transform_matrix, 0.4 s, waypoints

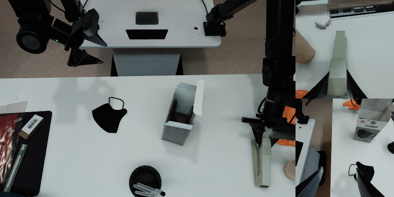R 316 -139 227, 4 79 -61, 100 -7 -2, 63. L 554 376 47, 77 -13 -63, -17 -99 0, 28. Camera 729 -4 707, -47 0 -88, 1 100 0
right matrix: 0.055 0.998 0.043 0.316 0.612 -0.067 0.788 -0.139 0.789 -0.017 -0.615 0.227; gripper: 0.063
left matrix: 0.617 -0.166 0.770 0.554 -0.108 -0.986 -0.127 0.376 0.780 -0.005 -0.626 0.047; gripper: 0.028

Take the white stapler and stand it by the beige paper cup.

right matrix: 0.055 0.998 0.043 0.316 0.613 -0.067 0.788 -0.139 0.789 -0.017 -0.615 0.227; gripper: 0.064
left matrix: 0.622 -0.167 0.765 0.554 -0.109 -0.986 -0.127 0.376 0.775 -0.005 -0.632 0.045; gripper: 0.064
